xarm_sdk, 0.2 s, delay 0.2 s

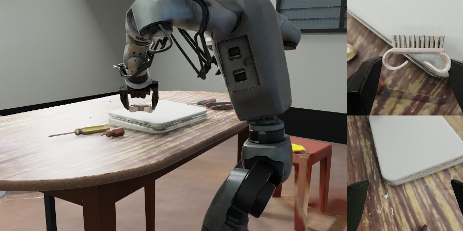R 179 -214 129, 25 81 -53, 90 -40 -18, 82. L 222 119 71, 29 -52 -81, -88 -47 -1, 62. Camera -323 907 253, 48 -85 -21, -87 -49 0
right.set_servo_cartesian([178.9, -214.2, 129.1, -161.1, -56.3, 50.4])
right.set_gripper_position(850)
left.set_servo_cartesian([222.2, 118.8, 71.1, -179.0, -36.4, -62.5])
left.set_gripper_position(644)

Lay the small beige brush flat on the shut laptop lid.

right.set_servo_cartesian([178.7, -214.2, 129.1, -161.1, -56.3, 50.5])
right.set_gripper_position(849)
left.set_servo_cartesian([233.6, 43.8, 75.3, -177.4, -35.9, -68.0])
left.set_gripper_position(493)
